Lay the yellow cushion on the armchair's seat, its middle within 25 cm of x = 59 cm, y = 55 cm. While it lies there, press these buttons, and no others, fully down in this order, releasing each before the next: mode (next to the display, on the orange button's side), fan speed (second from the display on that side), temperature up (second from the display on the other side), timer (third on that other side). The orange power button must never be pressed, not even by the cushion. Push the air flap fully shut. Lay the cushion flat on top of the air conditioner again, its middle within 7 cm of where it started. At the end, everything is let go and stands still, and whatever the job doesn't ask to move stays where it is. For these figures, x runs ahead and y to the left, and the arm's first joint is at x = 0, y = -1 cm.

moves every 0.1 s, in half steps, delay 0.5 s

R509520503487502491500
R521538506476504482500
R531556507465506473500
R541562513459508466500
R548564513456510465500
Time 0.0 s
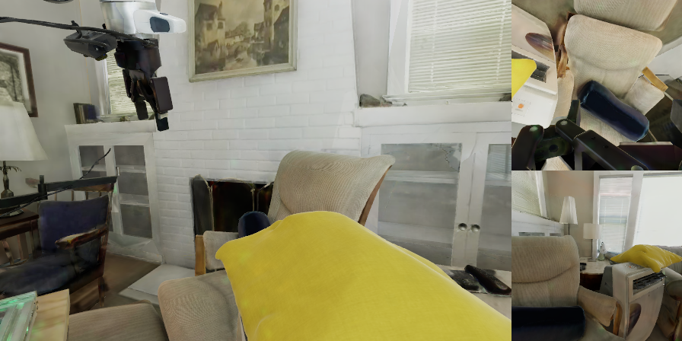C508 R445500394499593538430473566088e365430281

R549560517459510466500
R550556520459508466500
R551554522459508468500
R549554525459508468500
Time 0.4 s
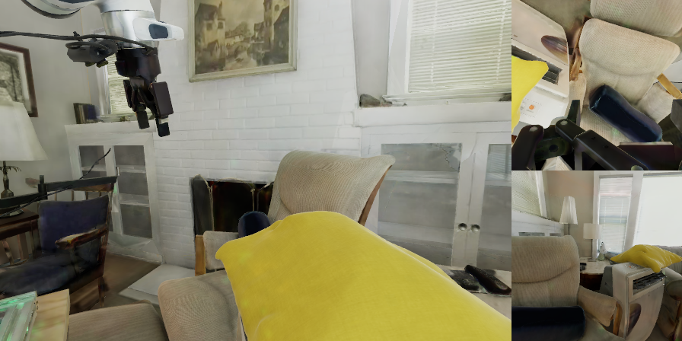C508 R446505394507596527429485569088e365428285

R550554527461508468500
R548556529461508468500
R547556532462508470500
R543558533462508470500
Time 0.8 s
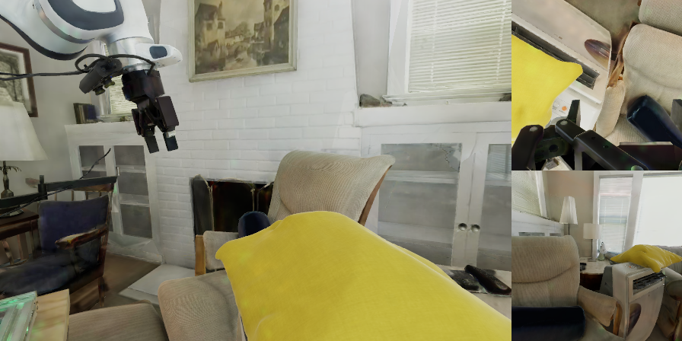C508 R450516394524597505431513572088e365424298

R540558530462508472500
R540556530462510472500
R539558532463510474500
R538560537465512475500
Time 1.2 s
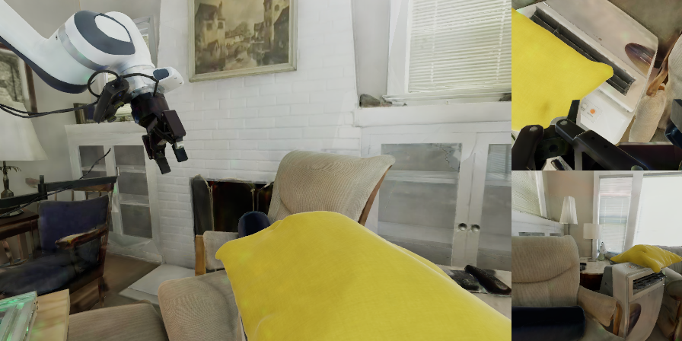C508 R456524395540590483438541568088e370420313

R538566543468512476500
R536578543468514478500
R532590538466514479500
R530596531463514475500
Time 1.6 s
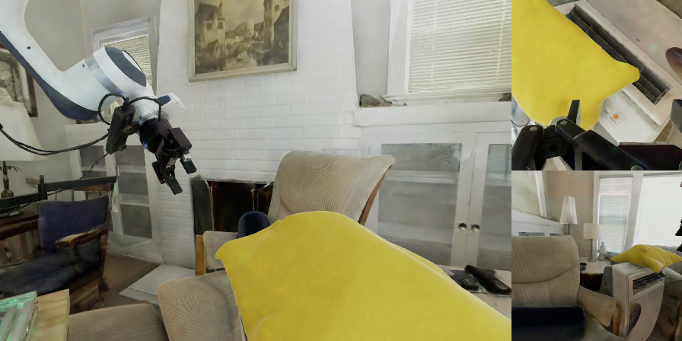C508 R462533396555575463450565557088e385418329

R530592524460512472500
R530582518460512470500
R529570512464510471500
R526554511472508475500
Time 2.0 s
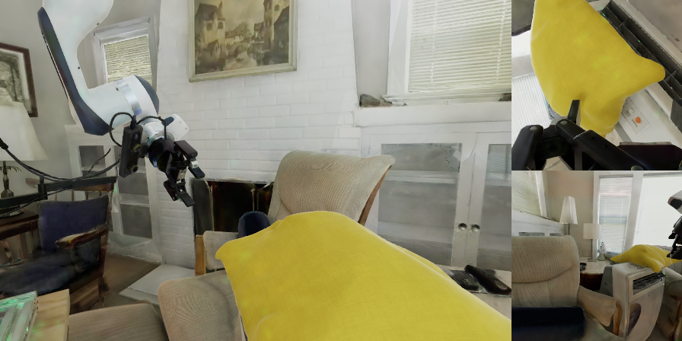C508 R467538398565556449463582544088e417422342

R523540508477506478500
R521528506482506480500
R518518505485504484500
R516514506489504484500
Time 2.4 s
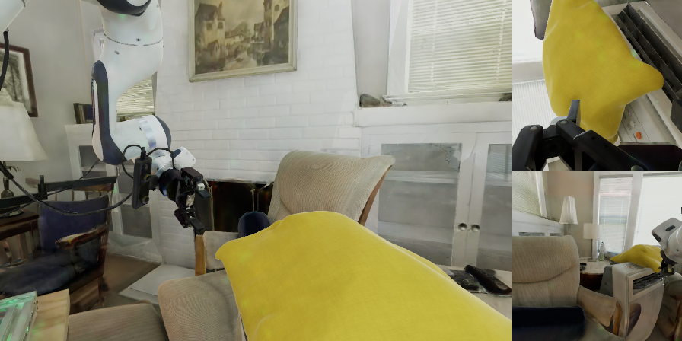C508 R471552399568537436475593528088e436440360

R514510506490502486500
R514508504492502486500
R514508504492500486500
R514508504492500486500
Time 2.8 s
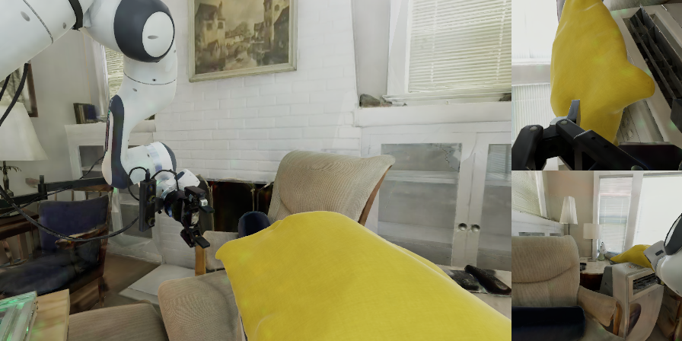C508 R473560398568523431484597516088e439453371

R512504507492500488500
R509500508495500491500
R507496510498500492500
R507492510500500492500
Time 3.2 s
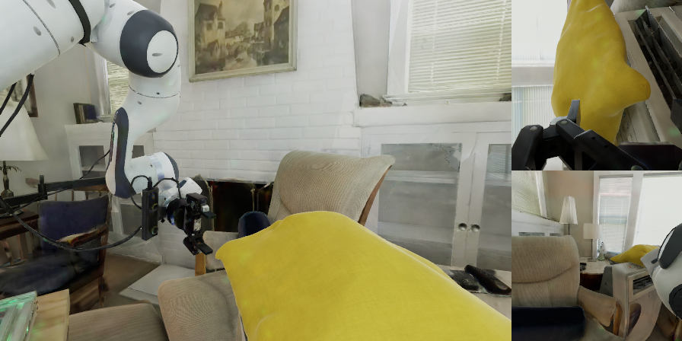C508 R475562397568517429488599511088e440458375

R507490510500500492500
R507490508500500492500
R506492507500498494500
R504496505
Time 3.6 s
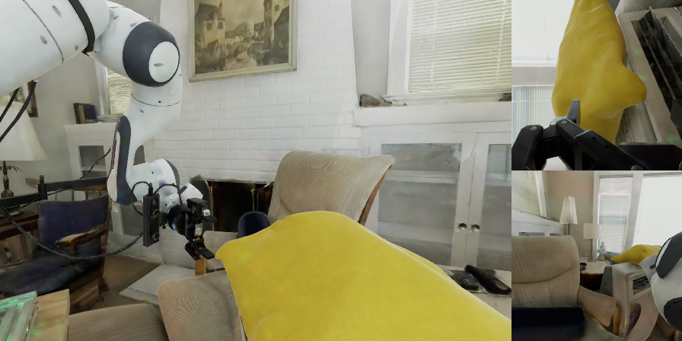C508 R475564397568513428490599508088e440462377

hold
hold
hold
hold
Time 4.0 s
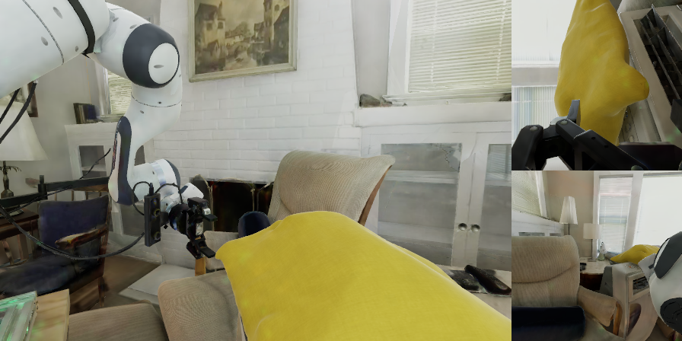C508 R476564397568511428492599508088e439462377

hold
R516504483489500491500
R532506467480500481500
R546510457471502473500
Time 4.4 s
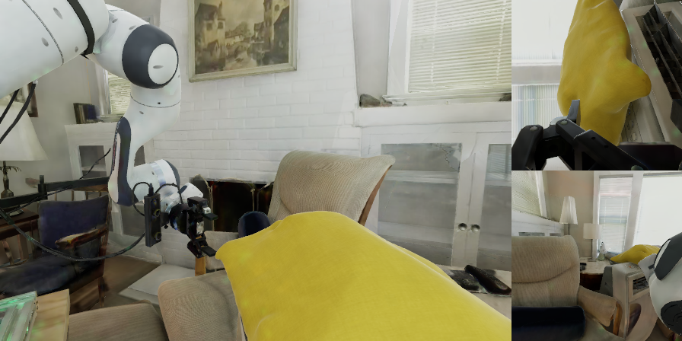C508 R476563398569510428494599508088e439463378

R548518452466502471500
R549520454466502469500
R547518456466500469500
R540512461477500478483
R534506467488502487483
R519500480496502495460
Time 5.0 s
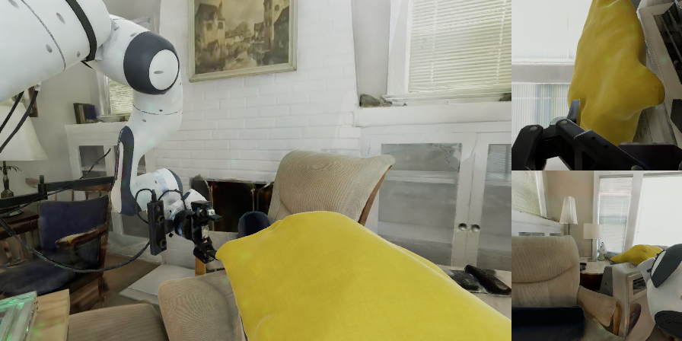C508 R481563393569497428503600498088e438467380

R510494493500502500460
R502494499501502502460
R500494500501500504460
R499496498501500504460
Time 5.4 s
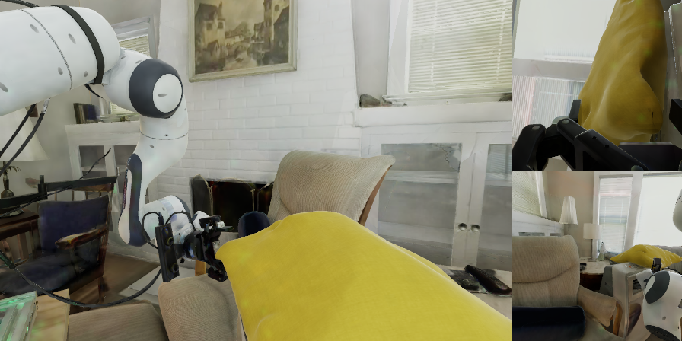C508 R489565386567475430517597482080e439477384

R499496498501500504460
R499496498501500504460
R499496496501500504460
R499496496
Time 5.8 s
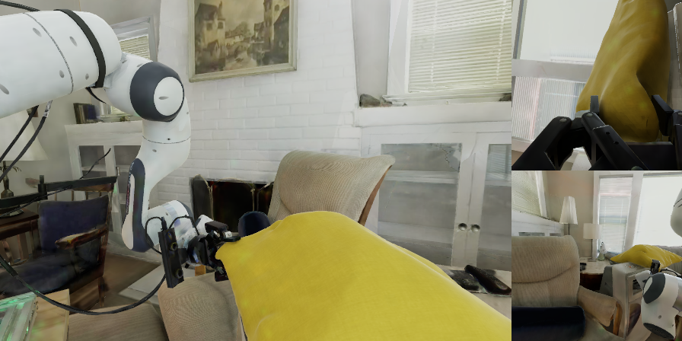C508 R491565384566473430520596481051e439479384

R499496496
R499496496
R499496496
R499462496495502497490
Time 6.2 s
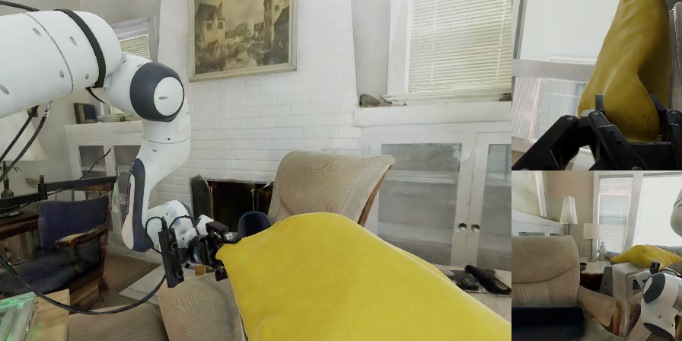C508 R491565384566473430520596481045e439479384

R499428496489502493490
R498396499484502490490
R497370497483502484490
R497388497485502484490
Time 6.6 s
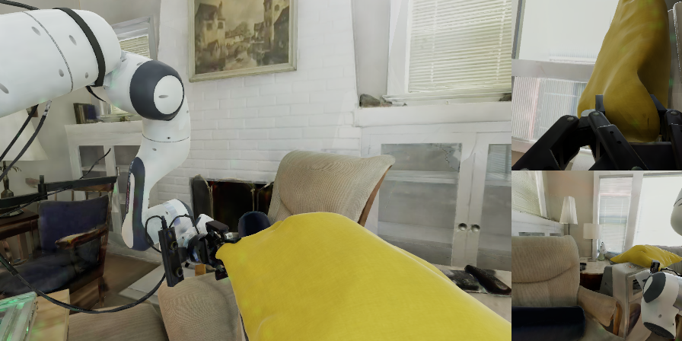C508 R491565384567474430519596482045e439478384

R495416497487502485490
R494444495490502486490
R493462496490502486490
R493468498492502486490
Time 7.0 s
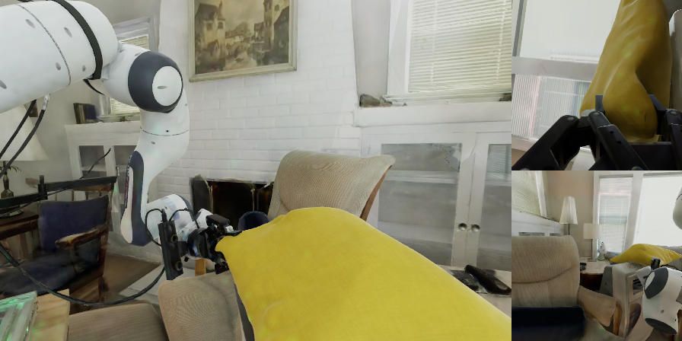C508 R491559384567473431518596480045e439474383

R496468499492502486490
R496474501494502487490
R495482504497500490490
R495492506
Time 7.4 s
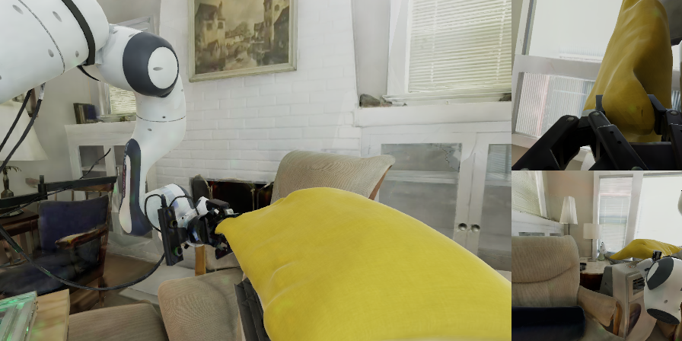C508 R491551384567470432520595478045e438468381

R497498505
hold
hold
R503504497
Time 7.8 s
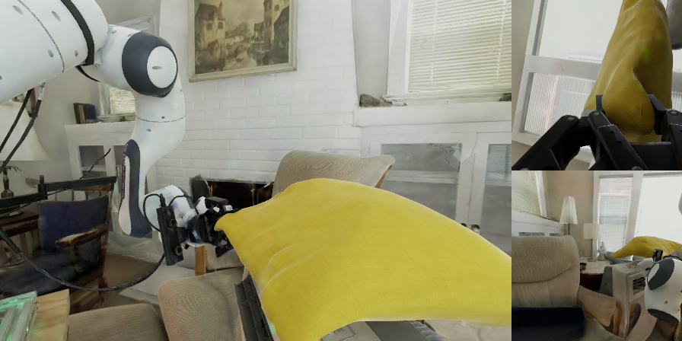C508 R491548383565465433523594474045e437468382

R501504498
R501504498
R501506498
R501506498
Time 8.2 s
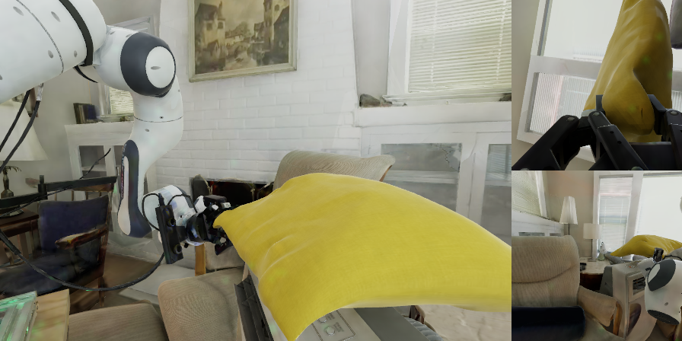C508 R490547384565464433525593474045e436468382

R501504498
R501506498
R480498518501494502490
R459490537501486504490
R438482556501478504490
R440480551501478504490
R435468553501476502490
R434460551501474502490
R431456554500472500490
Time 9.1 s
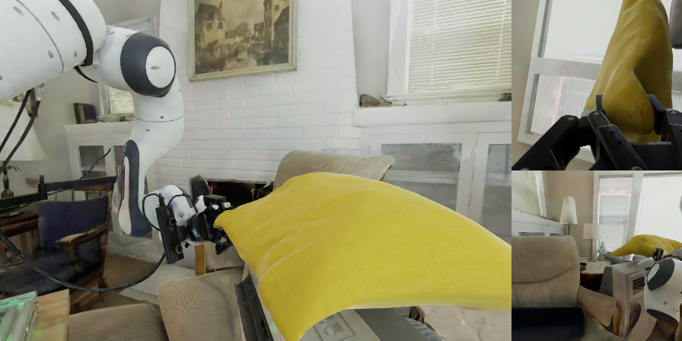C508 R490547385565464433526593474045e435468383

R445460539500478500490
R442460543500476500490
R440462545501474502490
R432462552501470502490
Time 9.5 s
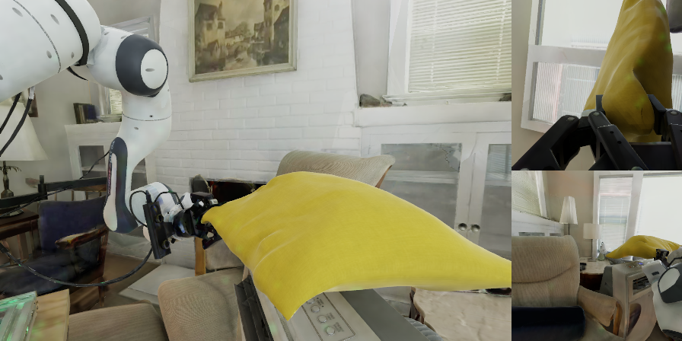C508 R482547393572466439526594478045e430467385

R448466541501476502490
R442466544499472502490
R439466546499470502490
R432466552499466502490
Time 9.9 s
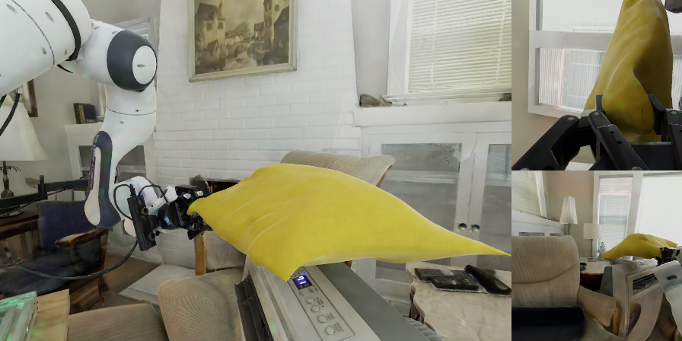C508 R473543400578467446527594482045e423463386

R423468557501460504490
R418468560501458504490
R419470558502458506490
R418476554502456506490
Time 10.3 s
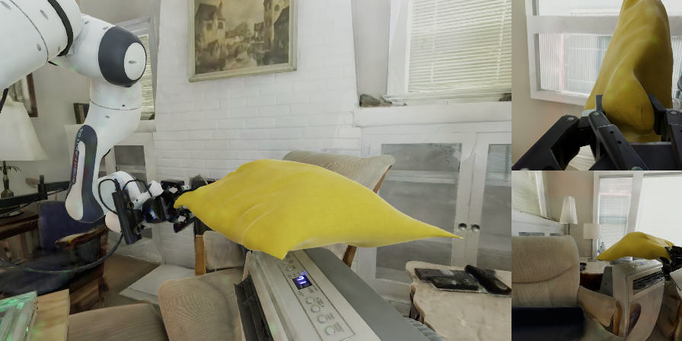C508 R464541406583469454527595486045e417461386

R420480553502456508490
R423484550501456510490
R421488551501456510490
R419488551502454512490
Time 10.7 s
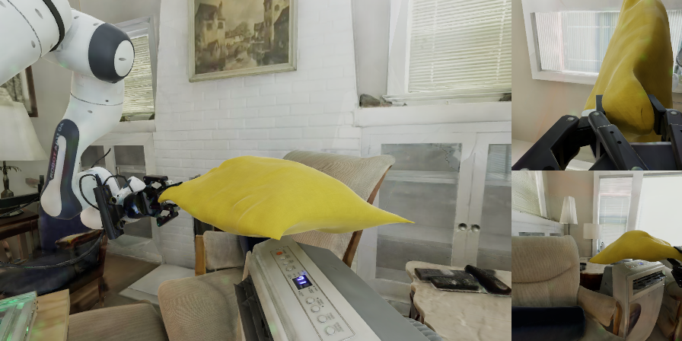C508 R452539413590472466527596491045e411458386

R421488551502456512490
R420494553502456512490
R416498554502456512490
R422500553502458512490
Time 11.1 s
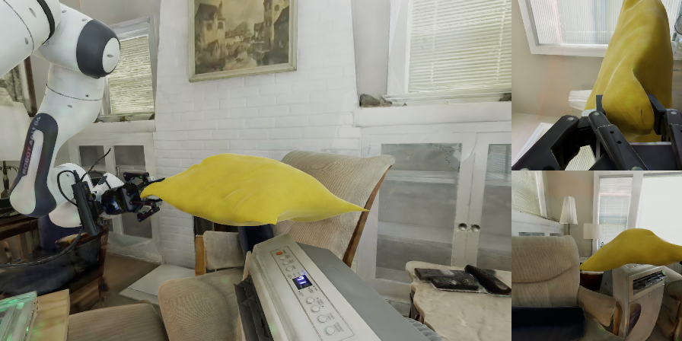C508 R439538420595475482525597496045e404455386

R421508555500458515490
R419514558499456517490
R423518557499458517490
R425524556499460517490
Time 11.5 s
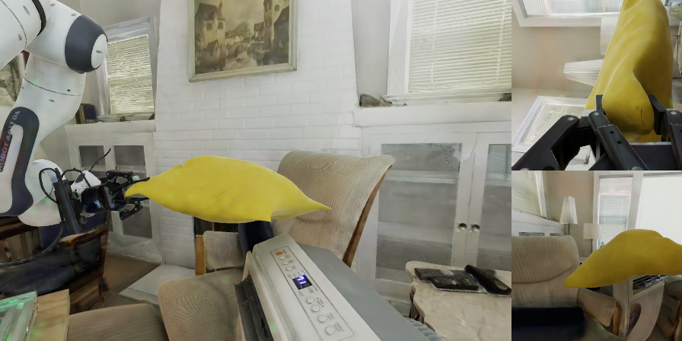C508 R427539426598480499520598502045e398452384

R426530558497460518490
R426536558497460518490
R426544558495462518490
R426552558495464518490
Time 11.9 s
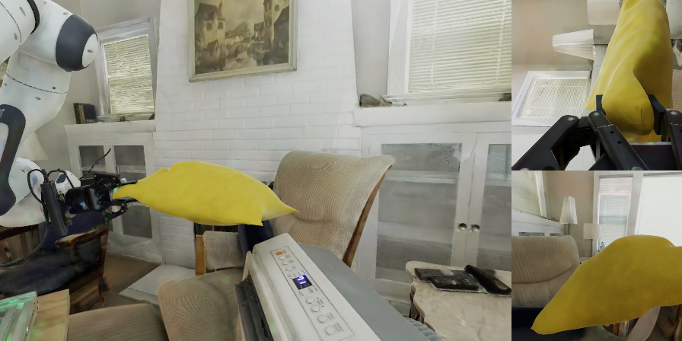C508 R416542432598487515512599506045e394451383

R424558558495464518490
R427568557494468516490
R433576556496472514490
R437580554497478511490
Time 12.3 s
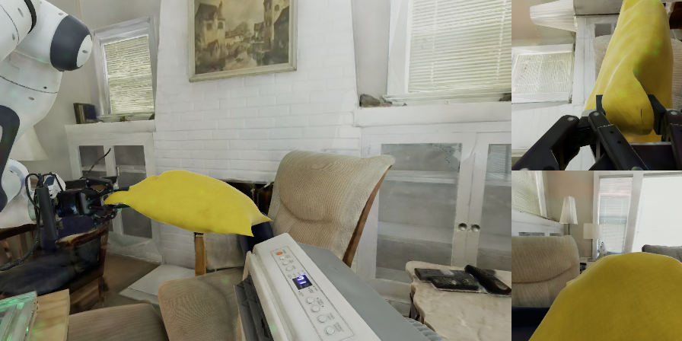C508 R406549439595496530502600507045e391451383

R443588555498484509490
R450594555500488506490
R452598554501490504490
R459574546502492501490
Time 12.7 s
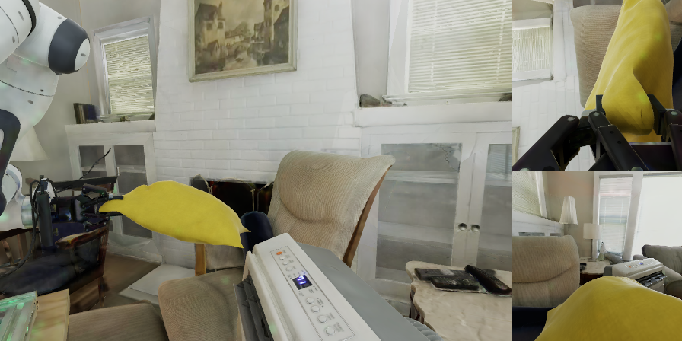C508 R398557445590505543492600505045e390453384

R462578541502494501490
R464580540504494499490
R465590542506494498490
R467572537504494499490
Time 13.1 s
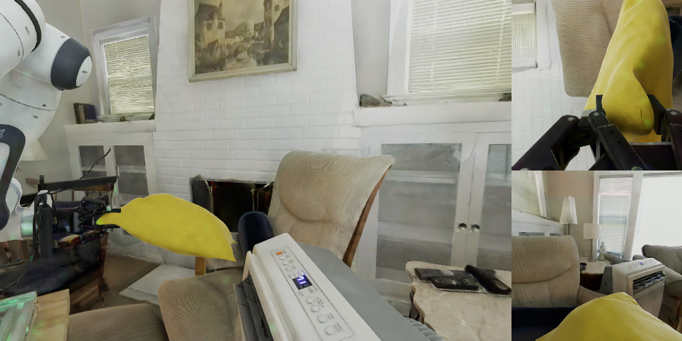C508 R393569449587510547488599502045e388460388

R471580534505494496490
R474584531507494494490
R476592530508494491490
R476574526507494494490
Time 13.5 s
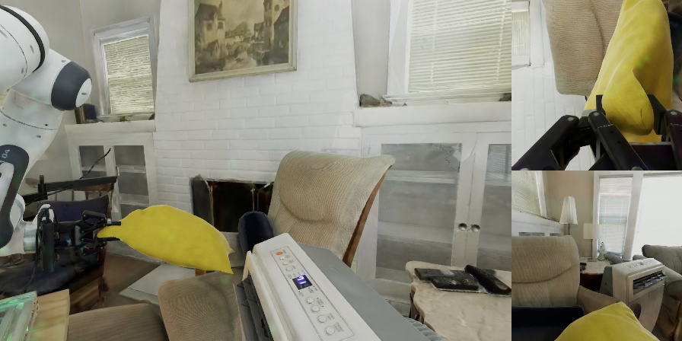C508 R390580453587510548488599502045e384471392

R476580524506494492490
R476582524508496491490
R478590525509496489490
R480574523508496491490
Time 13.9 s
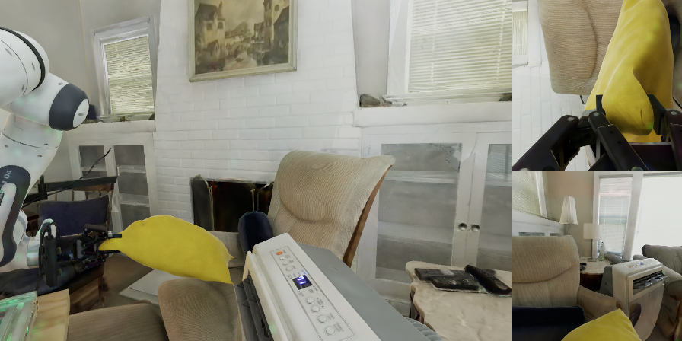C508 R389591455588508547490599503045e380482394

R479580521508496491490
R479584521507496494490
R479584521505496494490
R477594520501494502490
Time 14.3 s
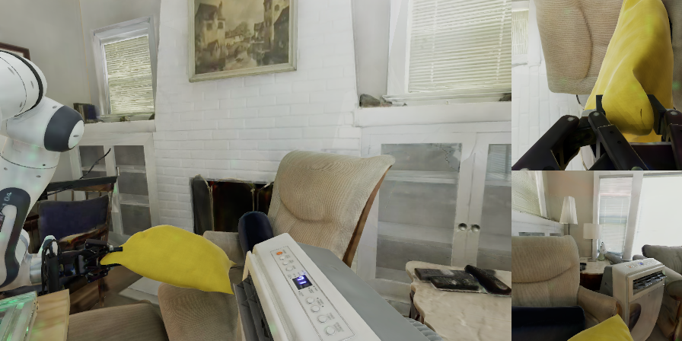C508 R389603456588505547492600505045e376494394

R475604516495494510490e472578471
R473610514489494518490e478562475
R473622508482494524490
R476620503481496527490
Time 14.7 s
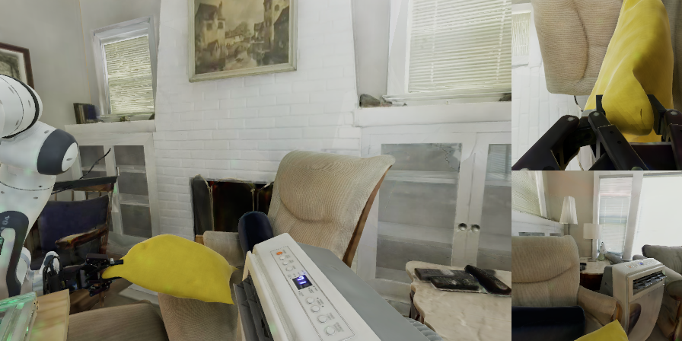C508 R388614457588501547495600507045e372507392

R479620498479498527486
R480618496479498527511
R479626494476498530511e497538484
R477630494474498531534e497538484
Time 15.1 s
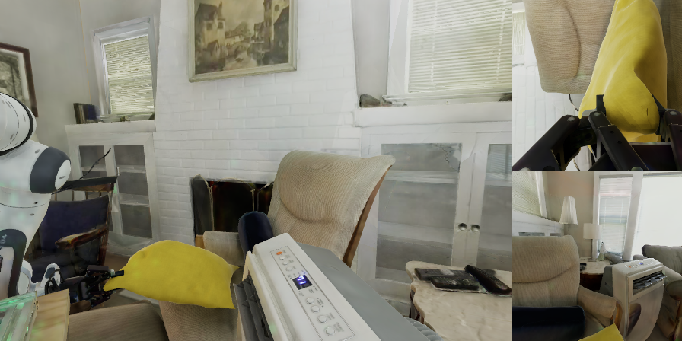C508 R387624458588503548493599508043e369517389

R478618496475496528527
R474592497476494518529
R471580494473492514523
R470572490472492511520
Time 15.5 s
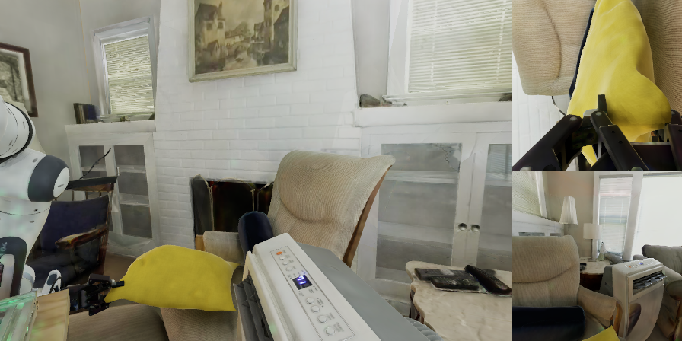C508 R386634458587511548484599505045e369521388

R469568486469492509510e485522486
R450558473472492511506e475508487
R430550461475492514500
R411536454478492517500
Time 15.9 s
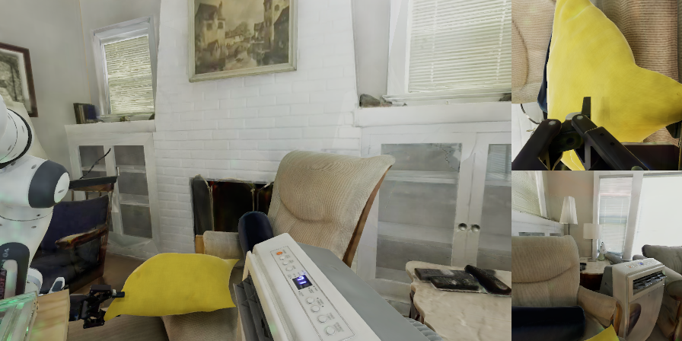C508 R385646458585524547473596498073e369524386

R407528447479492521500
R429486457474494531500
R452446466468494541500e524334553
R491406478467496543500e553286564
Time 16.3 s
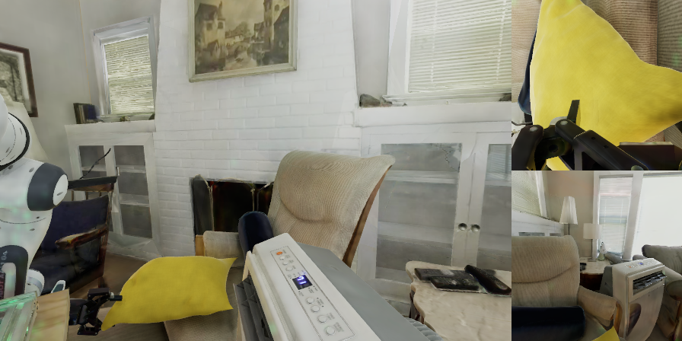C508 R383652456584531545471595490088e368526385

R524376482469498543500
R558362478474500537500
R574362467474500531500
R578368460477498528500
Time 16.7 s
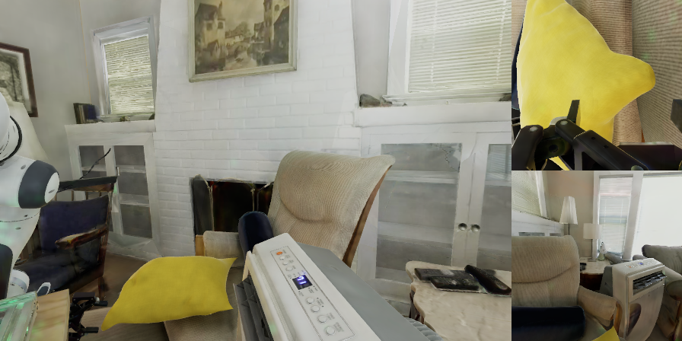C508 R372653452580539545464592485088e365521385

R571370458476496526500
R563372460478496525500
R559370466480496523500
R529408466483494520500
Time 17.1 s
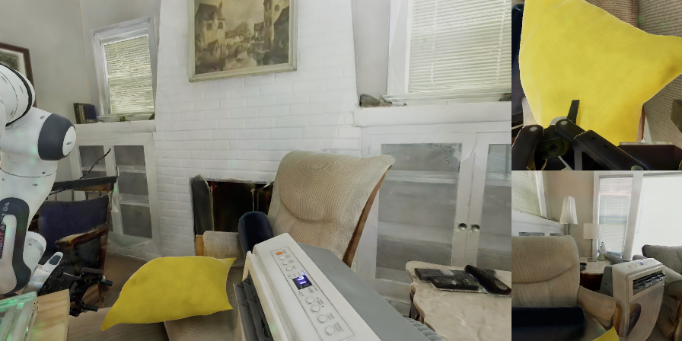C508 R375636457574554540450584479088e373496393

R502446464484490515500
R476484463485488513500
R464506465487488512500
R462514472489490512500
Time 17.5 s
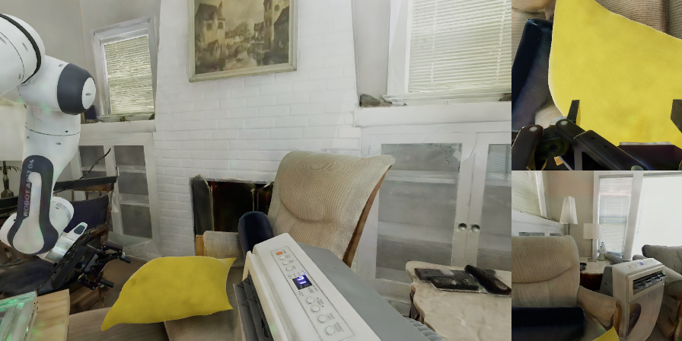C508 R390616457571562534442579478088e386473393

R465514479489490512500
R473506485492492509500
R485500492493494506500
R495498497
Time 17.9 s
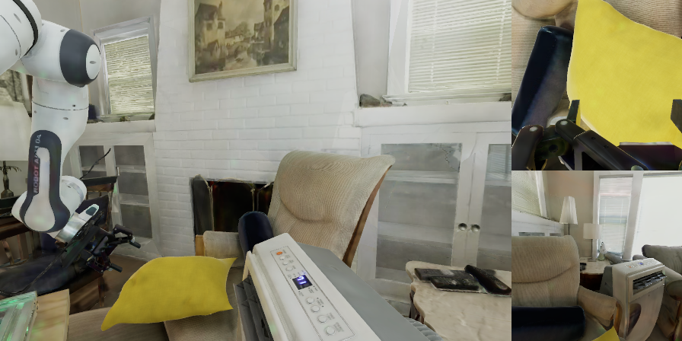C508 R397605456569565532440576476088e392460389

hold
hold
hold
hold
